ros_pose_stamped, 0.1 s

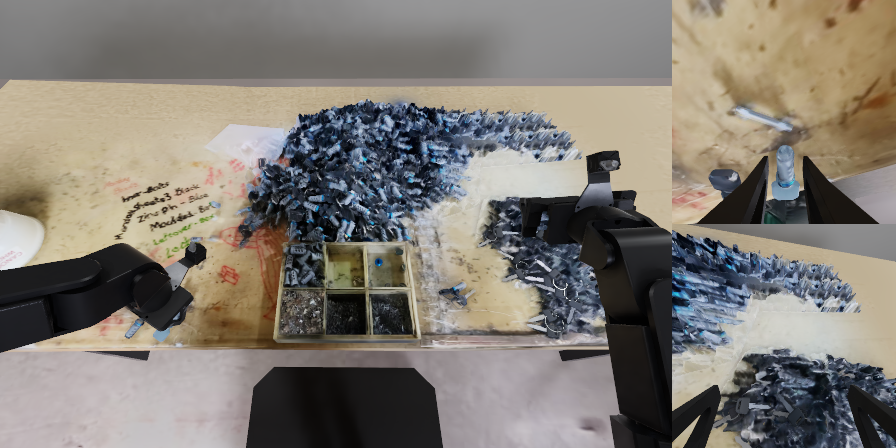R 511 -352 140, 82 -12 -56, -2 -98 18, 99. L 343 320 16, -12 7 -99, -49 -87 -1, 26. Base. Camera 217 23 567, 50 1 -87, 1 -100 0
right_pose: {position: {x: 0.5105, y: -0.3519, z: 0.1397}, orientation: {x: 0.882, y: 0.033, z: 0.462, w: 0.083}}
right_gripper: {position: 0.0992}
left_pose: {position: {x: 0.3426, y: 0.3200, z: 0.0164}, orientation: {x: -0.965, y: 0.253, z: 0.065, w: 0.022}}
left_gripper: {position: 0.0261}
base: {forward: 0.0000, left: 0.0000, turn_left: 0.000}

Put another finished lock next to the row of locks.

right_pose: {position: {x: 0.5107, y: -0.3517, z: 0.1396}, orientation: {x: 0.882, y: 0.033, z: 0.463, w: 0.083}}
left_pose: {position: {x: 0.3426, y: 0.3199, z: 0.0165}, orientation: {x: -0.965, y: 0.253, z: 0.066, w: 0.021}}
left_gripper: {position: 0.0295}
